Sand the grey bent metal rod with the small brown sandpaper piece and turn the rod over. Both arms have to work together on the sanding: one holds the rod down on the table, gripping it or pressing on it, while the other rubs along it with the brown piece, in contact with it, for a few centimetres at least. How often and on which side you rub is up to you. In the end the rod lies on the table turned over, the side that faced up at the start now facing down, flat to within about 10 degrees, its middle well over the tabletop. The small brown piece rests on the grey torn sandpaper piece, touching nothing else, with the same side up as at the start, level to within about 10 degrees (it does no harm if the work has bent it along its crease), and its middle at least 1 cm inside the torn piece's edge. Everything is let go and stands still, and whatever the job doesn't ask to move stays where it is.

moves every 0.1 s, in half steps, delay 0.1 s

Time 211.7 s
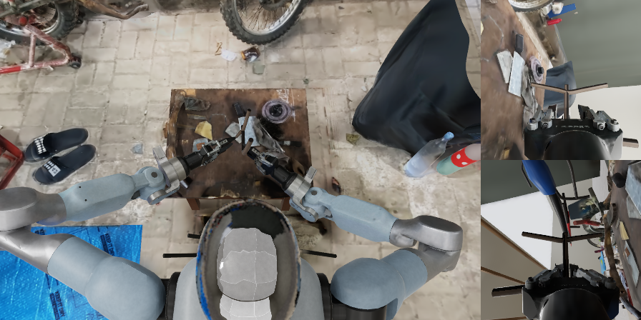C565 R497754382422479559475597501012e621726293 L491752387581521555525403500039e370685301

L535514529501498502494e515538526
L526510525500498500494
L521506519
L508504512498498501468
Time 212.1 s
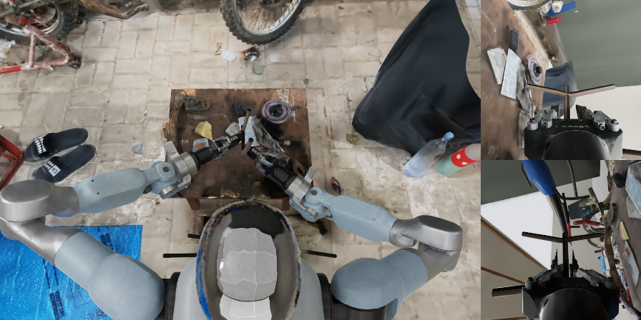C565 R497754382422479559475597501012e621726293 L498753392581521555525403499031e374689306

Re500506491 L502504504500498500469e498512496
Re500506491 L498502501500500500481e496510493
L497502499500500500489
L497500499501500502489
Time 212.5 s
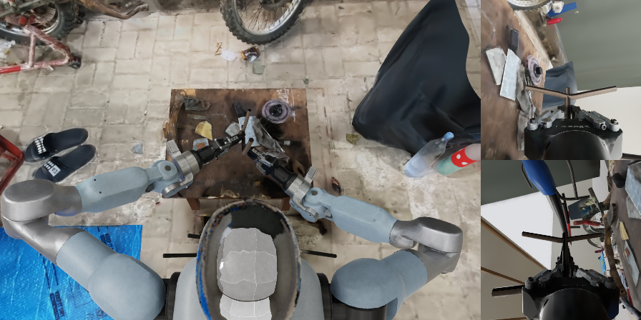C565 R497754382422479559475597501012e621727292 L499754393581521556525403500011e374691307

L497500499501500502489
R500502500500500500528
R501502502500500500528
R500502500500500500523
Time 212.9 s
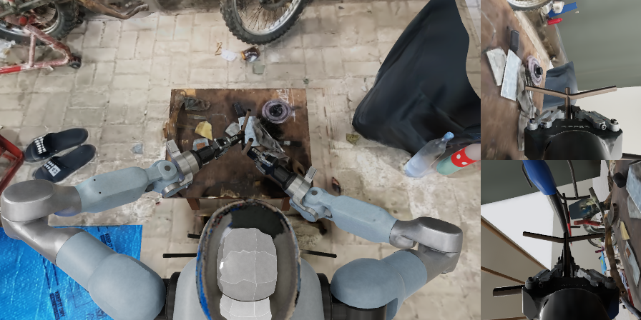C565 R497753382422478559474597502024e621727293 L499754393580521556526403500011e374691307

R501508497499500498507 L503496501
R502506499 L503496501
R501504502 L503496501
R503504501 L503496501
